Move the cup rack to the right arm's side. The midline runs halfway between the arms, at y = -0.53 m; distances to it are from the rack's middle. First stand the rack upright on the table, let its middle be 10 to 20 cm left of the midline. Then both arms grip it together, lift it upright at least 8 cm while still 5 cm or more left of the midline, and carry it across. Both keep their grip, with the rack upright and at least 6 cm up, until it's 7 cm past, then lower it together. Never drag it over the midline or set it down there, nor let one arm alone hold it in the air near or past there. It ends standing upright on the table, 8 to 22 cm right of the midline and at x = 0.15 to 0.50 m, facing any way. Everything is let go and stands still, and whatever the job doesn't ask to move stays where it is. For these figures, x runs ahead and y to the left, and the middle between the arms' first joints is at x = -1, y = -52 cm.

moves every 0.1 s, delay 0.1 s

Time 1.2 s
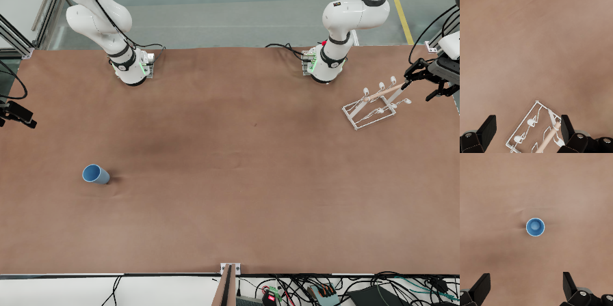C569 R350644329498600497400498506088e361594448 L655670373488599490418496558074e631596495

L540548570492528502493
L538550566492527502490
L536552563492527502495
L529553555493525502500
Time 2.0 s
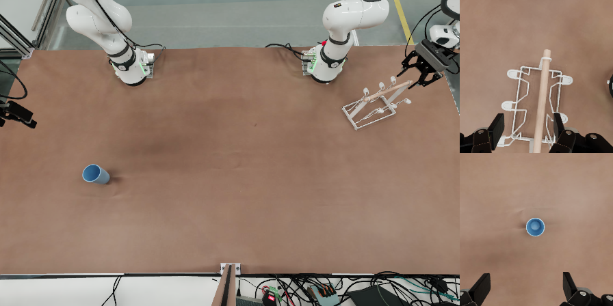C569 R350644329498600497400498506088e361594448 L675702407475597491454497589063e635605514

L499526505497507498500
L499516501498504498500
L500509499498503498500
L502505499499503498500
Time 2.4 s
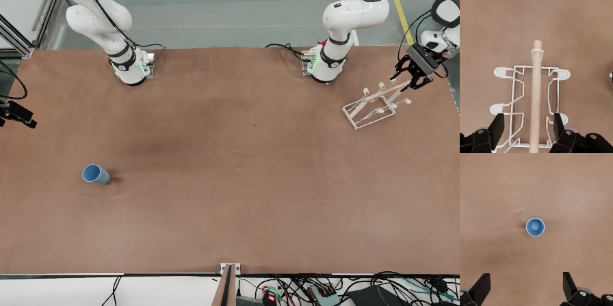C569 R350644329498600497400498506088e361594448 L674708408474596490458498591063e636606515

L504503499499503498500
L504502499499503497500
L504502499499502497500
L504502499499502498500
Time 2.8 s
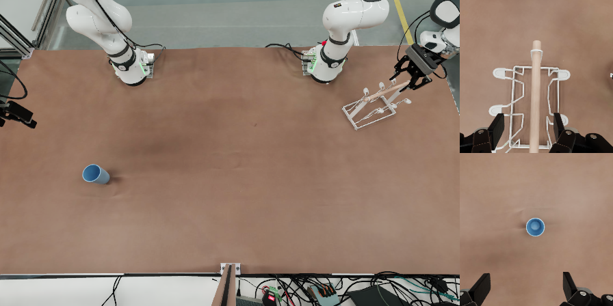C569 R350644329498600497400498506088e361594448 L674709408475596490459499591063e636606515

L502502499
hold
hold
hold
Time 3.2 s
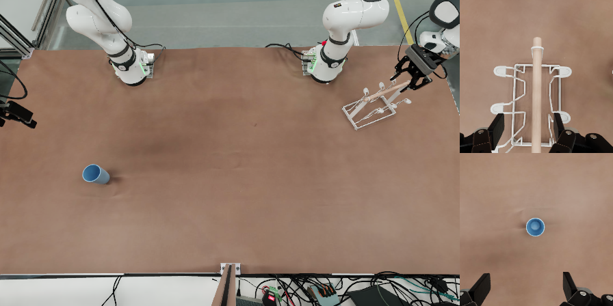C569 R350644329498600497400498506088e361594448 L675709408476597490460500592063e636606515

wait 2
L500501502
L501502503
L501509505
L501516507
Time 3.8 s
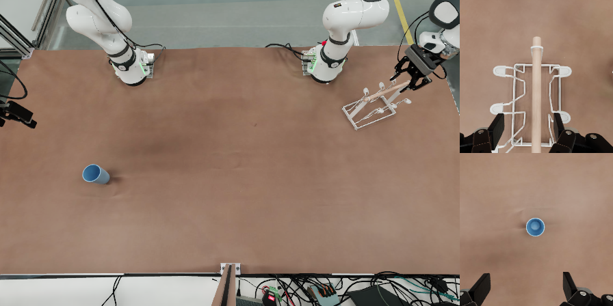C569 R350644329498600497400498506088e361594448 L675710409476597490460500592063e636606515

L498523506
L496528505
L496528503
L496526502
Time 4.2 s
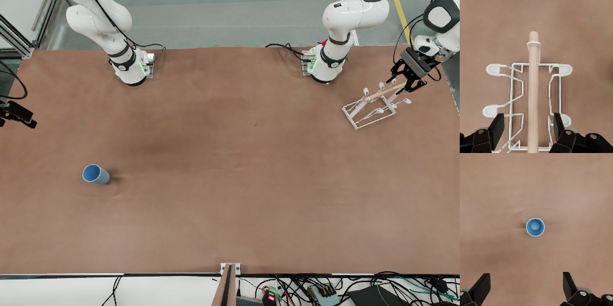C569 R350644329498600497400498506088e361594448 L674716410476596489460501592063e637605514

L497521501
L498516500
L500510500
L501506500
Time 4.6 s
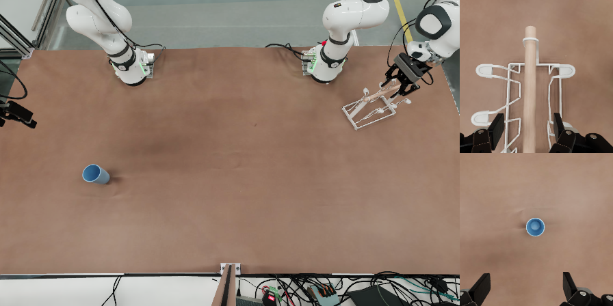C569 R350644329498600497400498506088e361594448 L672722409476596489460500592063e638604512

L502503501501500499482
L501502501501500500482
L501501501500500500466
L501501501500500500479e503502502
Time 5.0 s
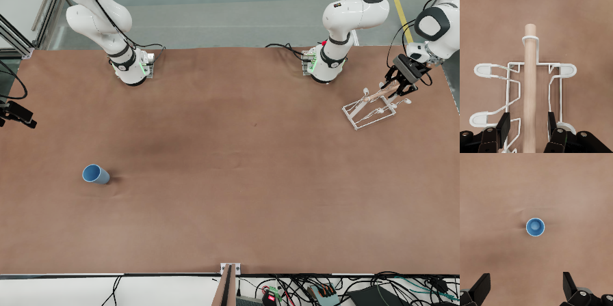C569 R350644329498600497400498506088e361594448 L673722409476597490461500592045e638604511

L501501501500500500474
L501501500500500500487
L500499499500500500481
L500498499500500500489
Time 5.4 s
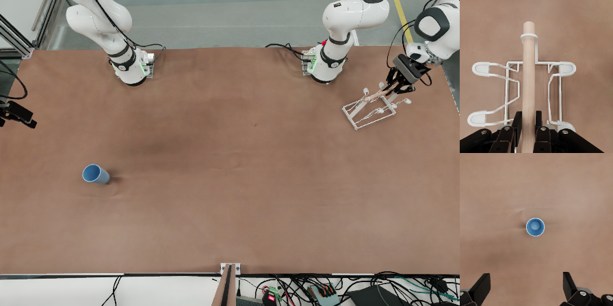C569 R350644329498600497400498506088e361594448 L673723410476597490461500592019e639604511

L500495499500499500482
L501492499500499500485
L501481499500499500485
L501469499500499500485
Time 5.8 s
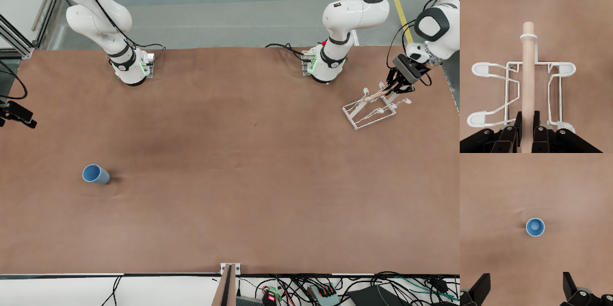C569 R350644329498600497400498506088e361594448 L673723410476597490461500592016e639604511

L500461500
L500454499
L499460499
L497467500498498501490
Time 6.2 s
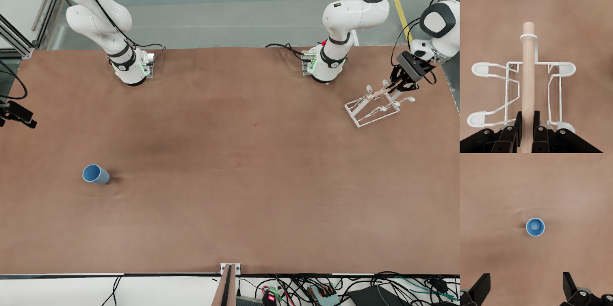C569 R350644329498600497400498506088e361594448 L674717410477597492462499593016e638605513

L496476501498498502490
L495482502498498502490e496511517
L496484502499498502490e497510515
L496485501499497502490
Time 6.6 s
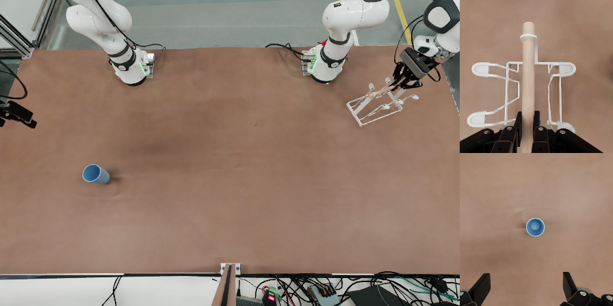C569 R350644329498600497400498506088e361594448 L674714409477597492462499593016e637606515

L497485501498498502490
L497485501498498501490
L497486500
L497489500
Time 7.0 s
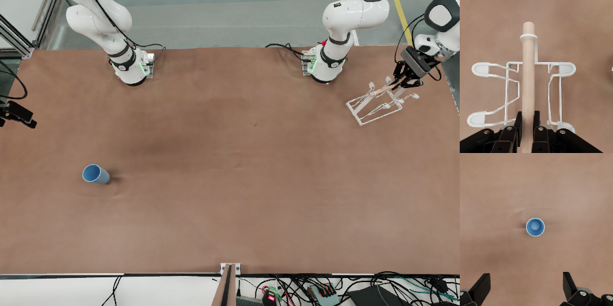C569 R350644329498600497400498506088e361594448 L673712410477597491461499592016e637607517

L498494500
hold
hold
L500504501
